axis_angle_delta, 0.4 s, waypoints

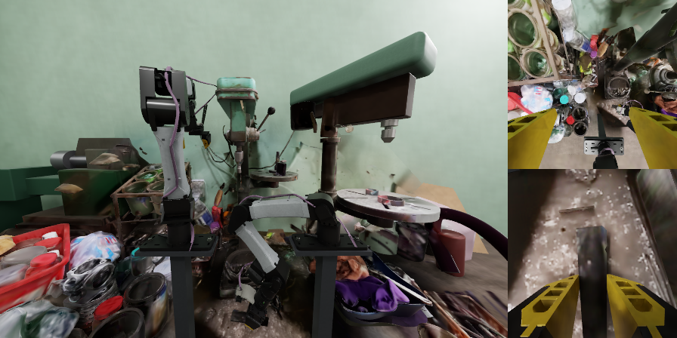R 93 17 13, 9 47 -88, 98 -19 0, 34. L 276 272 680, 46 2 -89, 3 -100 -1, 94. Camera -416 2 655, 99 0 -12, 0 -100 0

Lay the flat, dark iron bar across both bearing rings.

right position: 0.4 0.1 2.6; rotation: 0.93 0.11 0.34 0.3; gripper: 0.9
